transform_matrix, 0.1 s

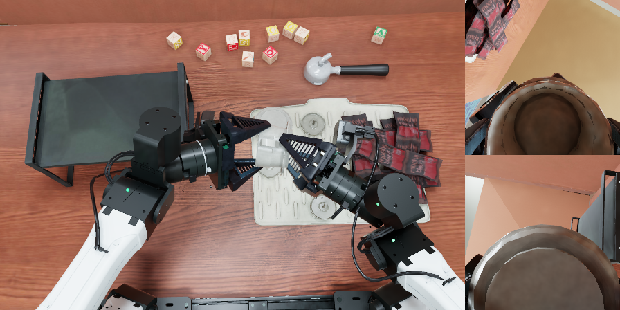R 258 -38 290, 57 82 6, 16 -4 -99, 93. L 270 2 290, 29 -92 -26, 51 -8 85, 76. Camera 25 36 895, 35 2 -94, -3 -100 -3
right matrix: 0.806 0.156 0.571 0.258 -0.573 -0.038 0.819 -0.038 0.149 -0.987 0.059 0.290; gripper: 0.093
left matrix: 0.808 0.513 0.289 0.270 0.381 -0.082 -0.921 0.002 -0.449 0.855 -0.261 0.290; gripper: 0.076

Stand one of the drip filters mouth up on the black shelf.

right gripper: 0.100
left gripper: 0.034
